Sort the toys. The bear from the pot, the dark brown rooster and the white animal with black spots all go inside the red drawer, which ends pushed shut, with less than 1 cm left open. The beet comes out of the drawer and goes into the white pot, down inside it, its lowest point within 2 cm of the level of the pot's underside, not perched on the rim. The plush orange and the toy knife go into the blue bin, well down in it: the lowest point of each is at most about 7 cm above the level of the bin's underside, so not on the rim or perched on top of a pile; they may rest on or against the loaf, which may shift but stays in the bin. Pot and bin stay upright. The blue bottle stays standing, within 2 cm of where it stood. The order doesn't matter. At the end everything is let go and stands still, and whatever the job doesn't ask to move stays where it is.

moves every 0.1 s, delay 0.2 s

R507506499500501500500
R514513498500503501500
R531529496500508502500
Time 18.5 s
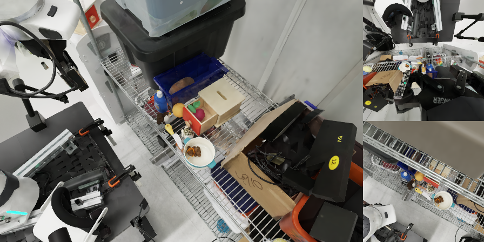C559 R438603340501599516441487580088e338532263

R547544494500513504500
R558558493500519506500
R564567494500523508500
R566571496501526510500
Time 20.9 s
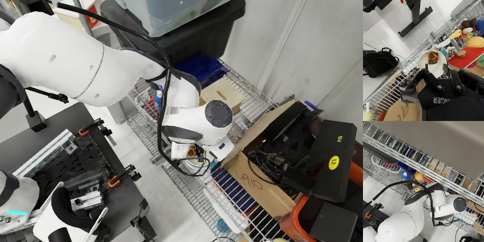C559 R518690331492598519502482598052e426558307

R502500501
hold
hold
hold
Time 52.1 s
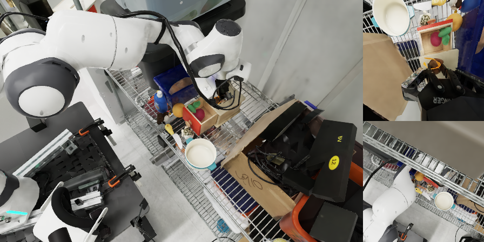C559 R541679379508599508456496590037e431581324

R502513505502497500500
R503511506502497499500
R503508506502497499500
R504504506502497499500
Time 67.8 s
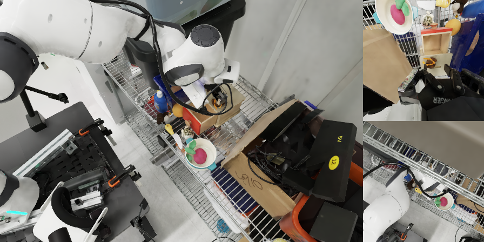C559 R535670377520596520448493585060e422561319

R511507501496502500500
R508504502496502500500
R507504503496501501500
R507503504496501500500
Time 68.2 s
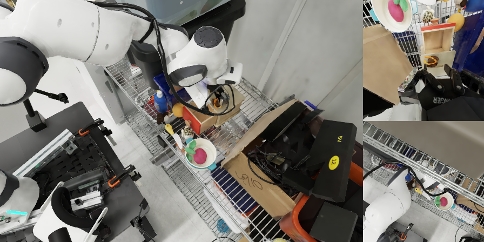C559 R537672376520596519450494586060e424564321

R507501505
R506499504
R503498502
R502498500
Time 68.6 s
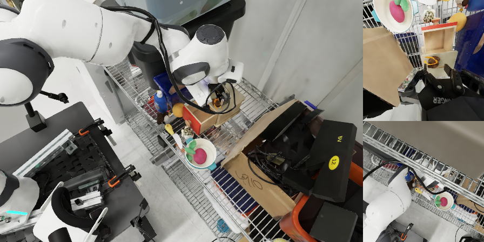C559 R539673377520597515451497587060e425566322

R500498498
R499499498
R498499499
R498499499
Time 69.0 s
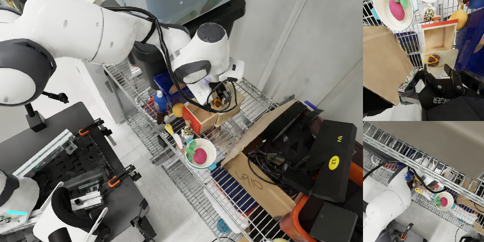C559 R540673377521597515451497587060e425567322

R498499499
R498499499
R498499499
R498499499
R498499499
R498499499
R498499499
R498499500
R498499500
R497499500
R499510502499500503500
R501518503498500505500
R503519505498500504500
R510521507
R513523509
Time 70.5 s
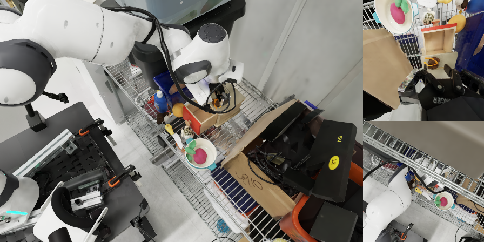C559 R537675376516598513451496587060e425568323

R513522509
R513521509
R513516508
R513514508
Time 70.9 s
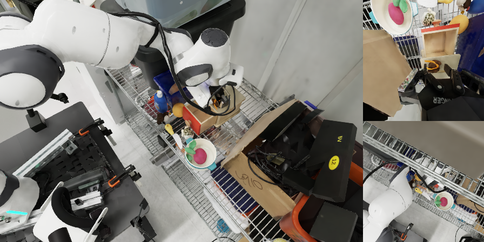C559 R538680377515598512450497587060e427572323

R512513508
R512513508
R511512508
R511511508
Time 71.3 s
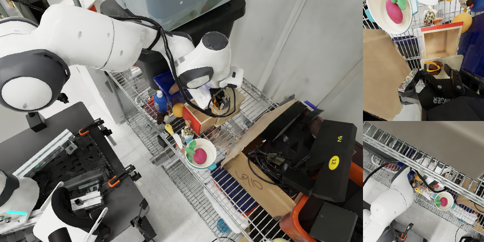C559 R538683377515598512450497587060e428574324

R511510508
R511508508
R511507508
R511506508
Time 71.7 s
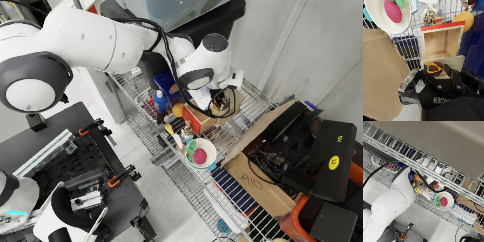C559 R539684377515598512450497587060e428576324

R510506507501501498475
R509506506501500499475
R507504504500500499479
R505502503500500499489
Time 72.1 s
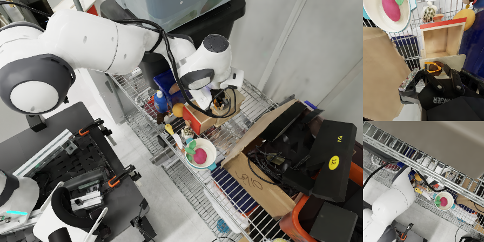C559 R540685378515598513451497587046e429577324

R502500501
hold
hold
hold
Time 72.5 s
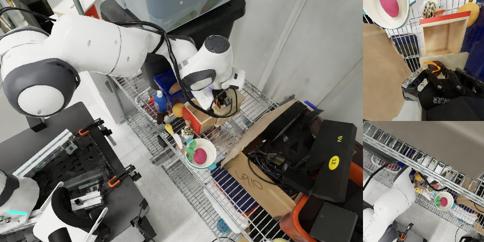C559 R542686379517598513451497587036e430579324

hold
hold
hold
hold
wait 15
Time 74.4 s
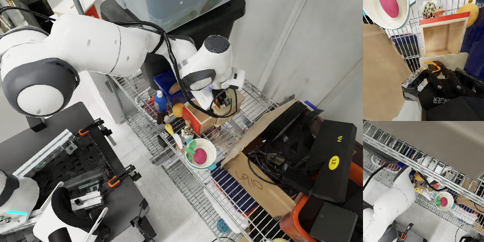C559 R541686379516598513451497587036e430579324

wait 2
R501495500
R501491500
R495482498496500502500
R487476496491500505500
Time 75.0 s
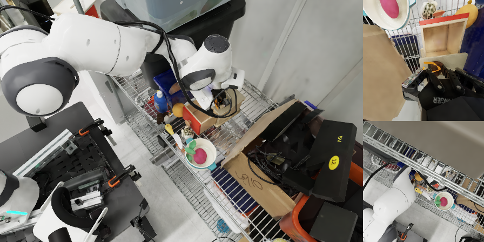C559 R541685379516598513451497587036e429578325

R476476492484499509500
R470479489479499512500
R468490488477499513500
R469501487476499512500
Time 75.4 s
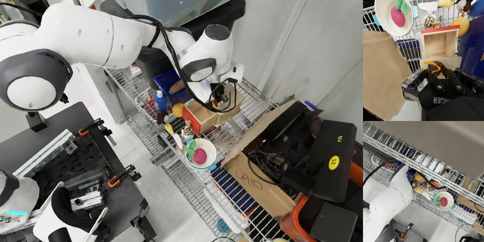C559 R534679376508600500449504586036e427576326

R476515489480500509500
R484527492484500507500
R495527497490500503500
R504521500494500501500
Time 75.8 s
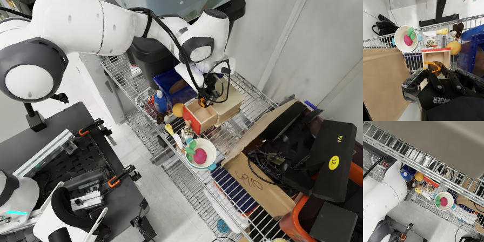C559 R522679372495598479447515584036e425577330

R508514502497500499500
R509509503
R508511503
R508515502
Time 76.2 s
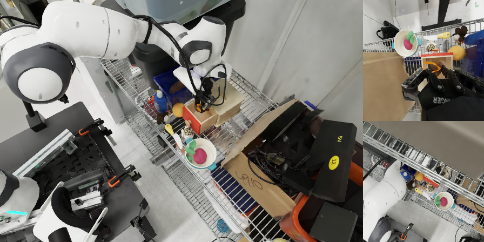C559 R521685370493596475447518583036e426581332

R507522501
R508528501
R508532501
R508534500
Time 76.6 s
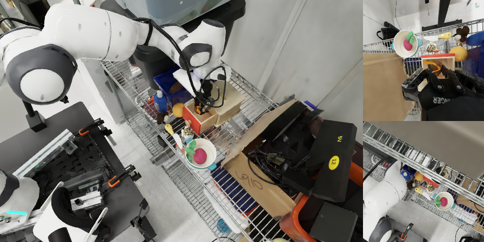C559 R520688369493596474447519583036e426583332

R508531500
R508528500
R508521501
R508517502
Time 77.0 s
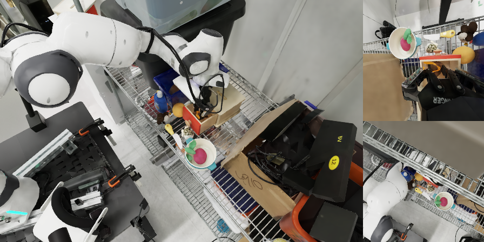C559 R520696368493596473447519582036e427586332

R507512503
R507509504
R507507505501500499510
R507506505501500499510
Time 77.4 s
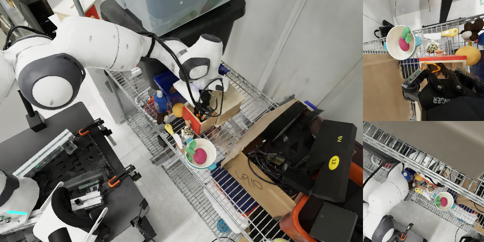C559 R520699367493596473447520582036e427588332

R507506505501500499509
R507506505
R507506505
R506505504
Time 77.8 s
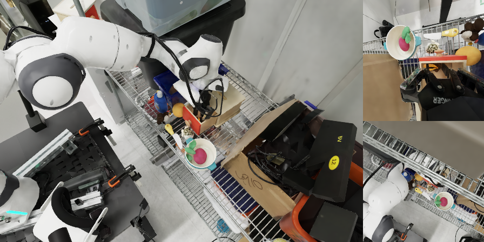C559 R521699367493596473447520582046e427589332

R505504504
R503502503
R501500502
hold
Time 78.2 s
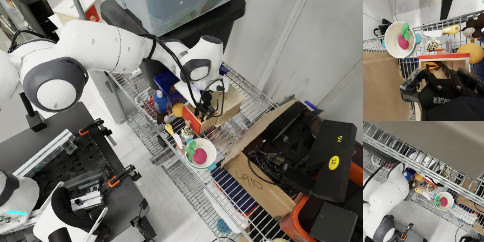C559 R522701368495596473447520582047e428591332

R498499501
R497499500
R497499500
R497499500
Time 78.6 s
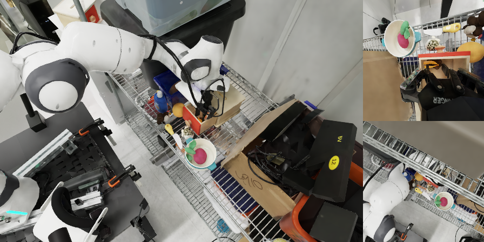C559 R523701369495596473447520582047e428591332

R497499500
R497499499
R497499499
R498499499
R498499499
R498499499
R498499499
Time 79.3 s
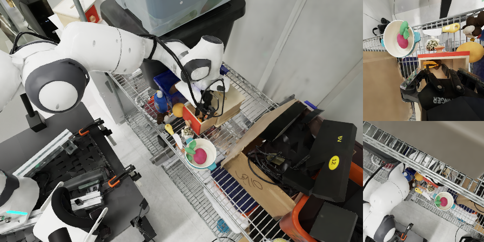C559 R523701369494596474447520583047e428591332

hold
hold
hold
hold
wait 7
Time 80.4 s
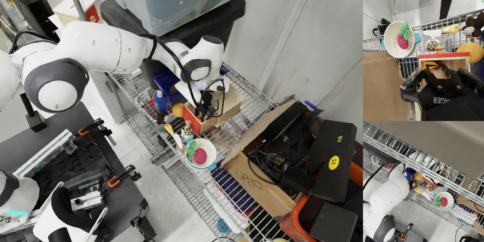C559 R522700368494596473447520583047e428591332

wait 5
R501494502
R502489503
R502477505
R502468507
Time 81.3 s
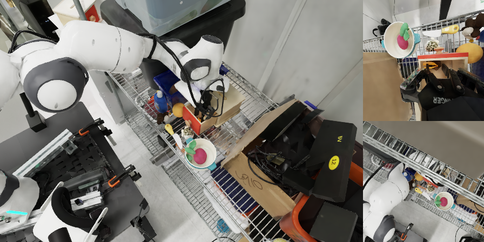C559 R522699369494596474447519583047e428590332

R501461508
R502457508
R490461506500494499500
R478467503501488497500
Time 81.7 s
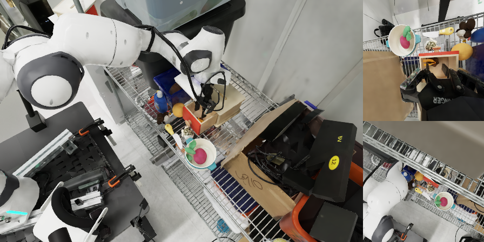C559 R522690371494597475447518583047e426585332

R462478497502480495500
R461486492501481495500
R446490486502475494500
R439495484504469492492
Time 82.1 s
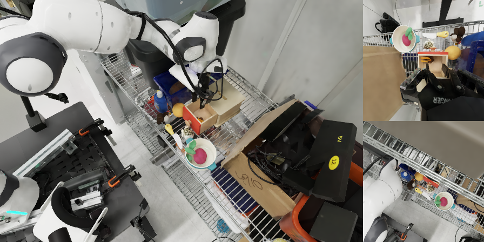C559 R516681375501598478437518576047e420572332

R433497485505463491492
R422502485505460492494
R413510482504459493500
R413516486505461493500
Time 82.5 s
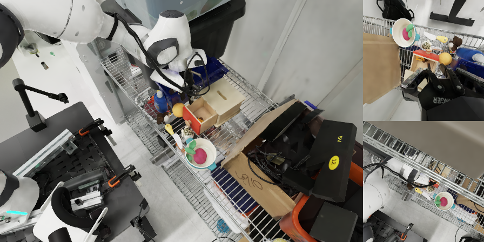C559 R503679377518598487418522552038e409555329

R420515494506462492500
R441513501505472493500
R461513504504482495500
R485506503502491496500
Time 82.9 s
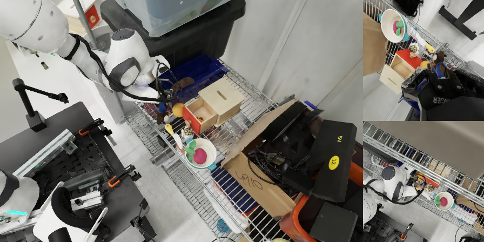C559 R477687375526597500405526520038e400544324

R502501502501495497500
R512497501500498497500
R515495501500498497500
R515495501500498497500
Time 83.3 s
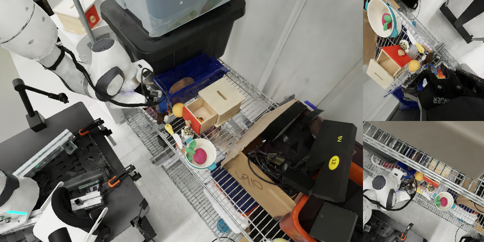C559 R470689375526596503404526513038e397543324

R515495502500498497500
R513496502500499497500
R510498503
R506499503
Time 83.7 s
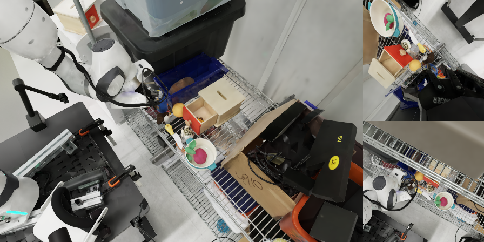C559 R472688375528596504405527512038e397542323

R503501504
R501503503
R500503501
R501504500
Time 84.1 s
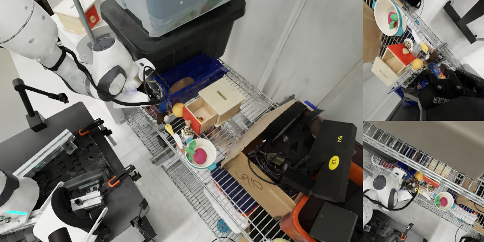C559 R473687375529596504405529512038e397543324

R501504500
R501503500
hold
hold
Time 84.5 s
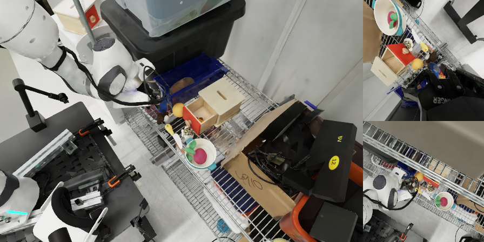C559 R473688375529596504405529511038e397543324

hold
hold
hold
hold
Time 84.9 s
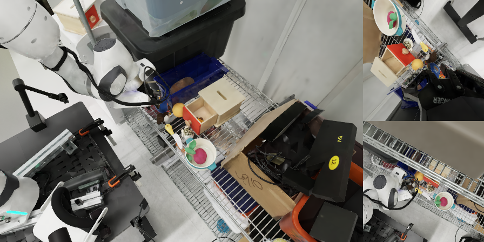C559 R474688375529596503405529512038e397543324

R502508500500501501500
R505517501500502501500
R508528502500503501500
R510534503500503501500
R511535504500503501500
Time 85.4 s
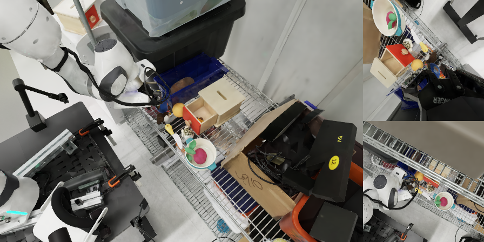C559 R474691375529596502405528513038e399545326

R509526504
R509521504
R507517504
R506515503
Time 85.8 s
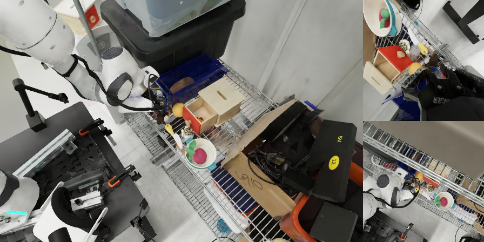C559 R476699376529596500405528514038e402551331

R505514503
R504510503
R503510503
R503509503
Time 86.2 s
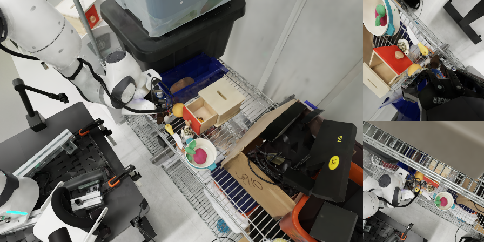C559 R478703376529596500405529514038e404554333

R502509503502501501500
R502509503502501501500
R502508503502501501500
R501507502502502502500
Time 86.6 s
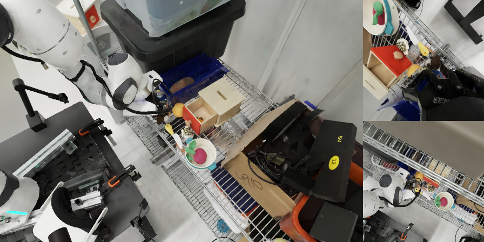C559 R478705376529596500405529514038e405556334

R501505502502502502500
R500503502503502502500
R500502503503501502500
R499502503502501501461
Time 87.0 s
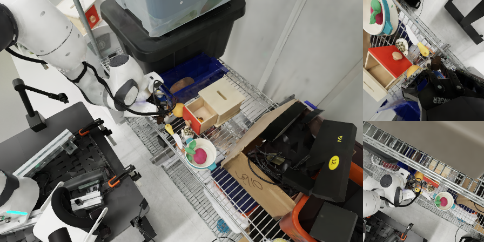C559 R479706376529596500405529514038e405557334

R499502503502501501461
R499502502502500501464
R499501502501500501474
R500501500500499501479
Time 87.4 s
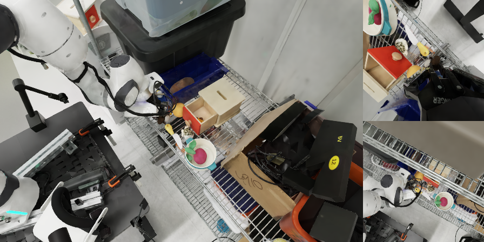C559 R479707376529596501405528516021e406557334

R500500499500499500479
R500500499500499500479
hold
hold
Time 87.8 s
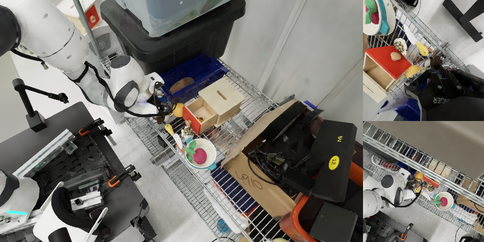C559 R479707377528596502405527516021e407557334

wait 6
R499492496501501501490
R498484493502503502490
R499463487505509504490
R500443482508513507490
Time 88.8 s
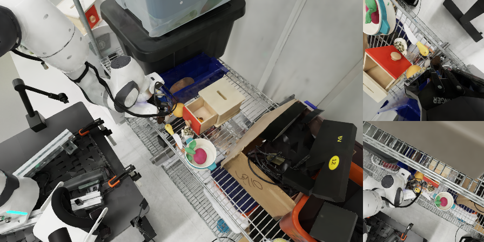C559 R479707376528596503405527517021e407556331

R509425481513520510490
R517414481516525513490
R532418488518528515490
R543427495519530516490
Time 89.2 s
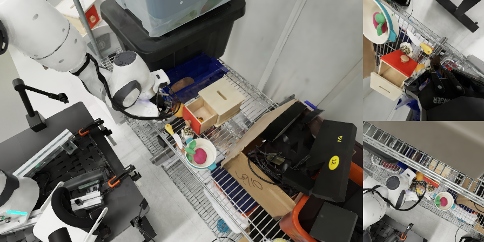C559 R485692374522597511409516538021e409549320

R555444504519529516490
R564458511519528517490
R566474509517524515490
R566487506515520513490
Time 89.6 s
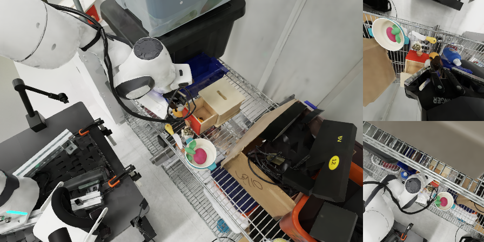C559 R501670371514596526426493566021e412543305

R552509502510514510490
R537525501507508507490
R521544509504504506490
R511556516502501504490
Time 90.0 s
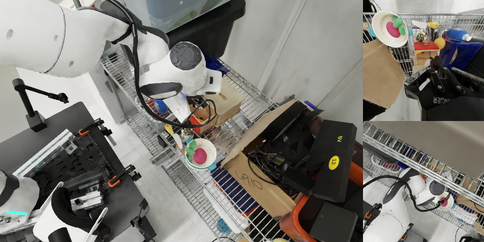C559 R518668369512593535440478577021e420549302

R507559524
R507558528
R508548528
R508539526
